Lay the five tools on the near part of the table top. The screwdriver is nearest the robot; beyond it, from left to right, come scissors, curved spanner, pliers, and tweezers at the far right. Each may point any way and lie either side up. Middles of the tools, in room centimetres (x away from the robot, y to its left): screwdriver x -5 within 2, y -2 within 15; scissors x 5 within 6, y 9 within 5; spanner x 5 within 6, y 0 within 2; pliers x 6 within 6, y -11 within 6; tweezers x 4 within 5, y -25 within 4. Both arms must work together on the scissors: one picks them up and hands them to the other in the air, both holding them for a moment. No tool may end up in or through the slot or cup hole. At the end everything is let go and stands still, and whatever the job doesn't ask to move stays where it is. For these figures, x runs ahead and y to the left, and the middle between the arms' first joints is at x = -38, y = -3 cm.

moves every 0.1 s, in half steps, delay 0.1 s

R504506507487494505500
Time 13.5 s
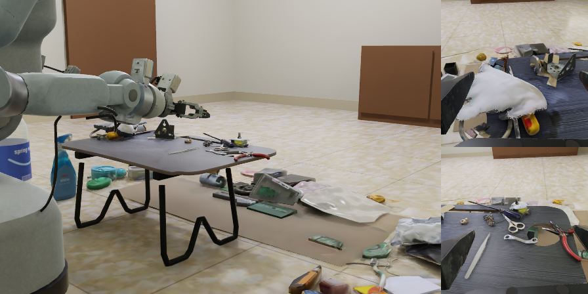C511 R485544583552527581584501445102e399518445 L412541658576525561563500422102e284521555

R509512512472486510500
R516498519469484509500
R519494520471484508500
R515496523471484508460
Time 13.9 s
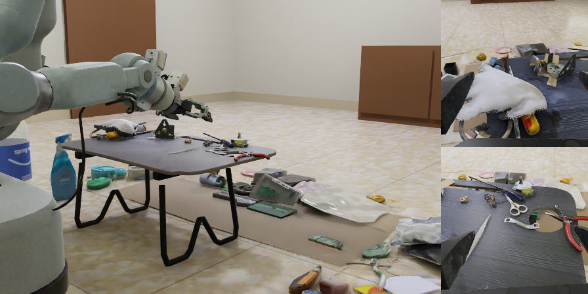C511 R486549585542547577588499453102e414519446 L412541658576525561563500422102e284521555

R519496522471484508460e773400474
R515504519466480505460e789348493
R515516513462482506462e751336534
R523514513462482506474
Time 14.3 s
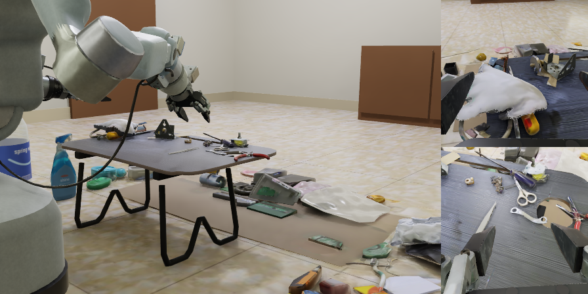C511 R487550589528566570593499464056e456504446 L412541658576525561563500422102e284521555

R522510518466480505486
R529510518468478505500e622358588
R530514514464476506500e610340601
R537518510462470504500e599322615
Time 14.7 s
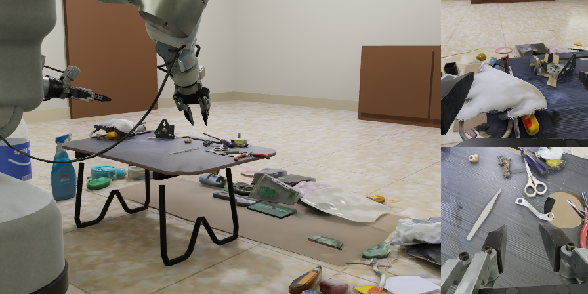C511 R487553593516579559597498476036e484481459 L412541658576525561563500422102e284521555

R546520506458466503500e589300634
R558522504457460499500e575300643
R573520498458456495500e557308645
R589516493463456490500e538334633
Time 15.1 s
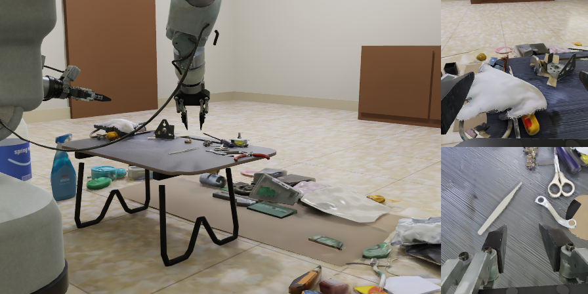C511 R483557598500587549600502496036e495463476 L412541658576525561563500422102e284521555

R593512494470456486500e519368615
R576510502483462487500
R536518506489466496500
R521520510491466498500
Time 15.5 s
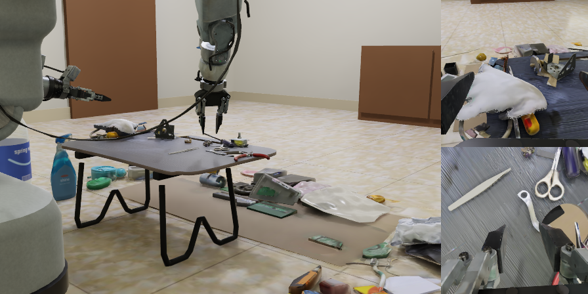C511 R494560599492594533596499527036e500442496 L412541658576525561563500422102e284521555

R522518516495464495500e496466575
R516510509497480497500e494466555
R519510502495482497500
R515512505496478499500
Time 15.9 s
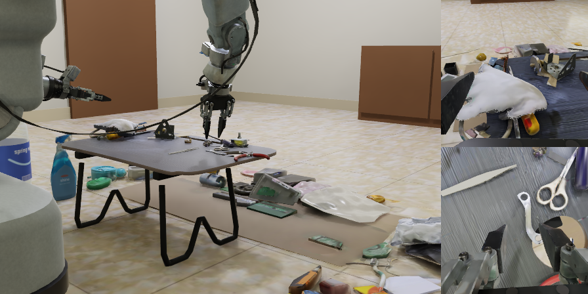C511 R496563601487595527588499547036e499437508 L412541658576525561563500422102e284521555

R514512509495478497500
R511514506495480497500
R510514506496478499500
R510514506496478499500
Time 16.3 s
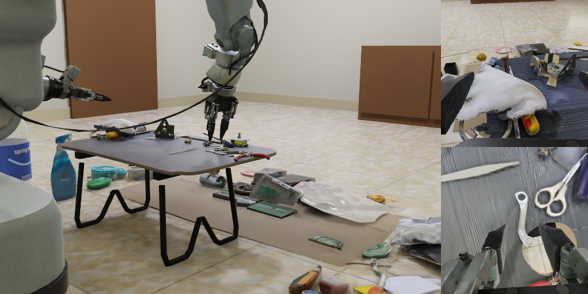C511 R498565603484596522579499561036e498437515 L412541658576525561563500422102e284521555

R511512506498484498500
R506508501498494498500
R503504497
hold
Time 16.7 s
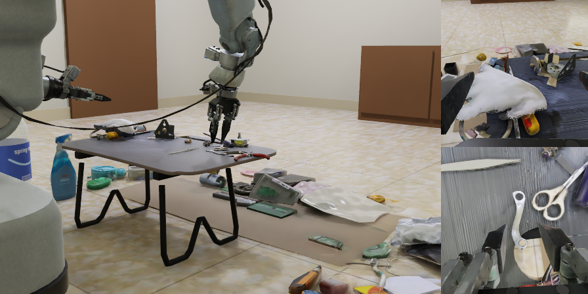C511 R499566604483597519574500568036e498437519 L412541658576525561563500422102e284521555

hold
hold
R492526500
R486550501
R485540499
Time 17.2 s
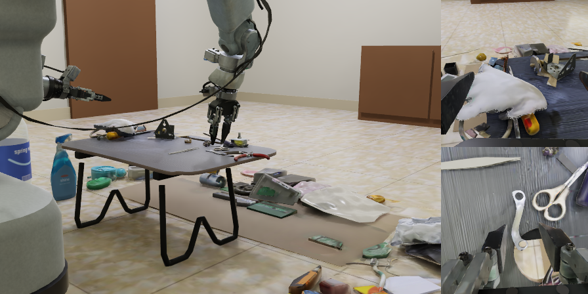C511 R499569604483597519574499568036e498438520 L412541658576525561563500422102e284521555

R494520501
R501510506
R499510504
R498506502
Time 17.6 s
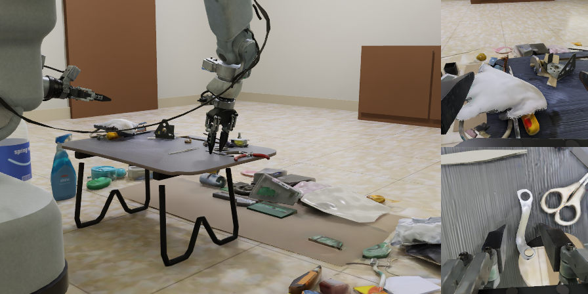C511 R498574604483597519574500567036e498441522 L412541658576525561563500422102e284521555

R498506500500498502463
R498506498500498502463
R500506498500500500475
R500506498500500498482
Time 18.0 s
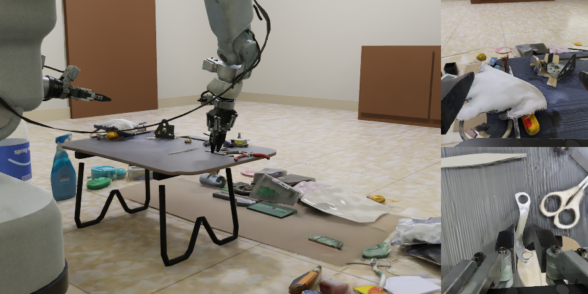C511 R497574604482596519573500568019e498442522 L412541658576525561563500422102e284521555

R500506498500500500482
R499506496498500500482
R499464494
R497424497
